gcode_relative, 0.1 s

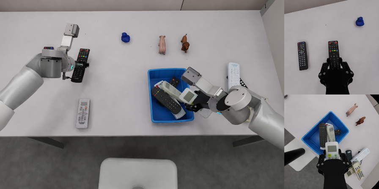R 396 -230 144, 41 22 -89, 72 -67 17, 54. L 597 218 76, 48 -7 -87, -14 -99 0, 44. Camera 148 -5 849, 36 -5 -93, -4 -100 3

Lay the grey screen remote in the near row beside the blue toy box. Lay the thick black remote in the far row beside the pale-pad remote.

T1 G91 G1 X2.3 Y27.3 Z-0.4 A1.3 B-0.5 C-4.8 S13.4
T2 G91 G1 X11.5 Y23.4 Z-0.4 A0.1 B0.0 C1.3 S0.0
